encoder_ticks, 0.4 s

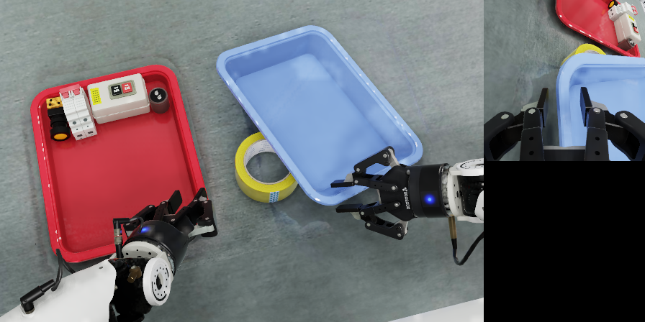R joints -30 -45 61 -75 98 -24 -28, 389 -195 89, 33 78 -53, 84 1 54, 37. L joints -47 27 -86 -96 3 41 2, 434 32 111, 68 -43 -60, 27 90 -34, 39. Camera 111 31 991, 38 -9 -92, -24 -97 0
1705,1535,2739,1194,3167,1776,1727,37,1515,2360,1066,956,2081,2514,2074,39

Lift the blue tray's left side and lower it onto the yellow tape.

1724,1448,2726,1139,3147,1774,1700,38,1515,2361,1066,955,2081,2514,2074,39
